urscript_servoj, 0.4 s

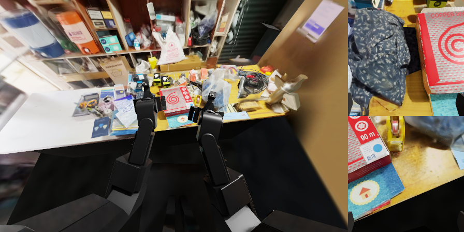R joints 2 -7 23 -115 25 -31 79, 475 -120 197, 63 -17 -76, -26 -97 1, 99. L joints 6 2 -16 110 -12 23 -73, 540 147 204, 70 11 -71, 16 -99 1, 99. Torso joints 30. Base. Camera 220 27 617, 50 0 -86, 0 -100 0
servoj([0.0360, -0.1183, 0.4027, -2.0082, 0.4315, -0.5328, 1.3859]) # right
rq_move(2) # right
servoj([0.0983, 0.0364, -0.2853, 1.9218, -0.2073, 0.3958, -1.2815]) # left
rq_move(3) # left
set_torso([0.030])
set_base([0.000, 0.000, 0.0000])

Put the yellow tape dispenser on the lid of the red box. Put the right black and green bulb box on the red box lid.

set_base([0.019, -0.006, 0.0037])
